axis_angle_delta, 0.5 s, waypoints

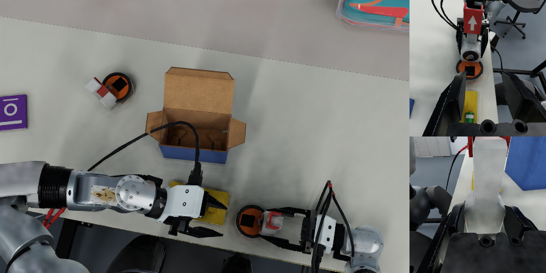R 198 -126 40, -8 98 -17, 100 8 -2, 42. L 174 -33 102, 4 -89 -45, -99 -10 11, 39. Camera 115 -26 899, 24 7 -97, 28 -96 0

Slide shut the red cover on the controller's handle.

right position: -0.3 -0.2 -0.4; rotation: -0.38 0.91 0.18 1.9; gripper: 2.8
left position: 1.0 -2.8 0.1; rotation: -0.94 -0.34 0.07 19.5; gripper: 4.0
